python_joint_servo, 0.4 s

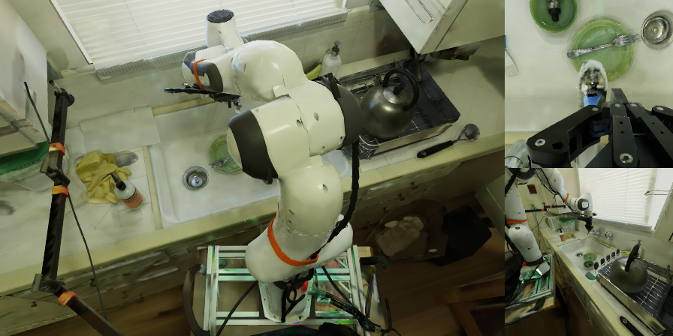R joints 22 7 -2 -122 0 129 4, 523 188 183, -1 -1 -100, -27 96 0, 0. Camera -174 107 1075, 45 0 -89, 0 -100 0
arm.servo_j([0.377, 0.128, -0.034, -2.129, -0.009, 2.249, 0.062])
arm.gripper.move(0.000)

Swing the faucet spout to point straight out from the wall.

arm.servo_j([0.378, 0.012, -0.030, -2.153, -0.007, 2.168, 0.057])
arm.gripper.move(0.040)
